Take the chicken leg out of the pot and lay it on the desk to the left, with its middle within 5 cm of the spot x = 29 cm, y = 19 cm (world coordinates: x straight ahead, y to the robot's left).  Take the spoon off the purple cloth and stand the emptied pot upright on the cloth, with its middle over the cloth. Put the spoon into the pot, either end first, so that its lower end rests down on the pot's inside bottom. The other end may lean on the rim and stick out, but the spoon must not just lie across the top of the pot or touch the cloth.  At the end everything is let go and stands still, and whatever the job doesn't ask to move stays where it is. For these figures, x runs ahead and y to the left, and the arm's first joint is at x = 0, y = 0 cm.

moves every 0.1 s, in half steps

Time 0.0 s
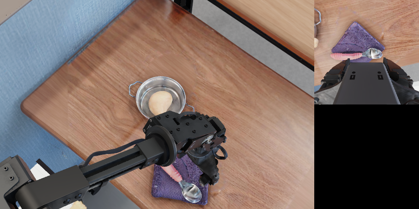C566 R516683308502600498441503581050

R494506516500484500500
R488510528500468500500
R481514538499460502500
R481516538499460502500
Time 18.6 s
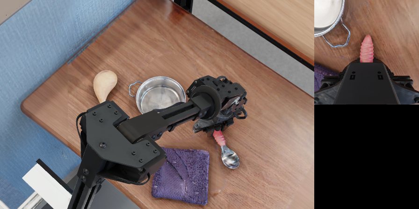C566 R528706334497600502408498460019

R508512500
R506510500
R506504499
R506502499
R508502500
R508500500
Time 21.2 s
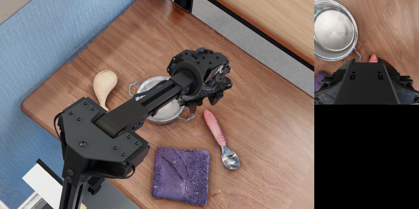C566 R520697345499600503407500463033

R464498530496492499500
R471502524496494499500
R476506519498494499500
R477508516496494501500
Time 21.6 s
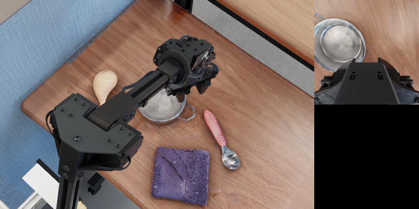C566 R516696349499600503408501461033

R483506515
R485506512
R484508510
R484506510
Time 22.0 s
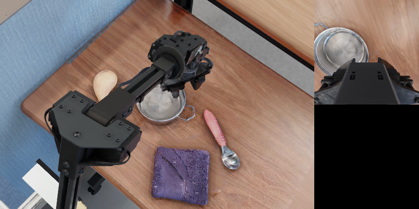C566 R513697352499600503408500460033

R484506510
R489504507
R492504502
R496504499
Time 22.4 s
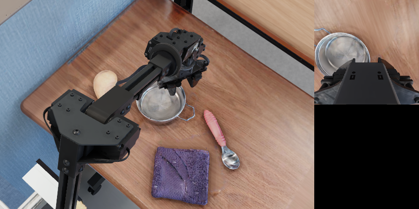C566 R512697353499600503408500460033

R496504499
R496504499
R496504499
R496504499
hold
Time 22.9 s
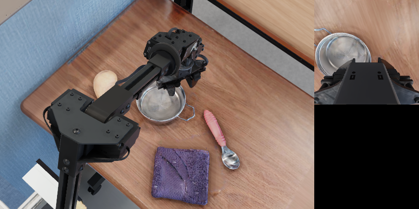C566 R512698353499600502409500459033

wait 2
R502512500500498498492
R501524498500498500492
R500528498500500500495
R500526498
